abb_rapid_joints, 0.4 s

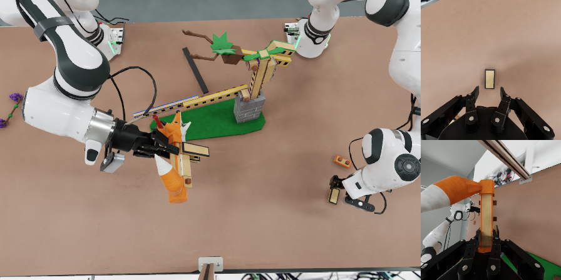R joints -8 25 39 -93 44 139 -6, 656 -88 372, 15 79 -59, 12 -61 -78, 31. L joints 15 47 -21 -84 17 129 14, 723 520 54, 1 -4 -100, -39 -92 4, 58. Camera 867 30 1046, -34 -1 -94, 2 100 -2
T_ROB_R: MoveAbsJ [-7.8,24.9,38.8,-93.0,43.8,139.3,-6.3], vmax, fine, tool0;
T_ROB_R: g_MoveTo 31.2;
T_ROB_L: MoveAbsJ [15.1,47.0,-20.6,-83.7,17.2,128.6,13.5], vmax, fine, tool0;
T_ROB_L: g_MoveTo 58.0;

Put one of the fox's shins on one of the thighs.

T_ROB_R: g_MoveTo 0.4;
T_ROB_L: MoveAbsJ [12.8,49.4,-19.2,-80.7,19.2,127.4,11.7], vmax, fine, tool0;
T_ROB_L: g_MoveTo 57.5;
